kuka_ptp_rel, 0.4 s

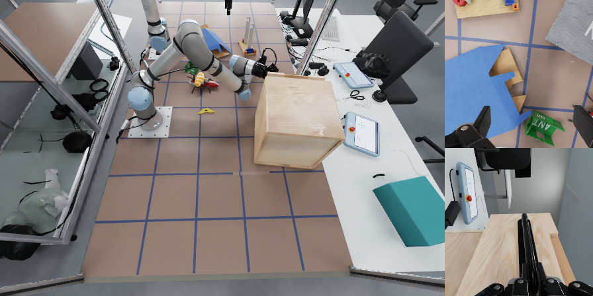R joints 101 -39 86 -228 -131 -91, 794 -259 254, 87 -50 0, 0 1 100, 12. L joints -86 -92 -87 -94 87 -2, 500 265 347, -3 -4 -100, 11 -99 3, 89. Camera 421 -1124 993, 3 49 -87, 100 -3 2

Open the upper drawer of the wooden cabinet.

R: PTP_REL {A1 1.84, A2 1.14, A3 -2.48, A4 1.30, A5 -1.84, A6 -0.06}
R: GRIP(0.0)
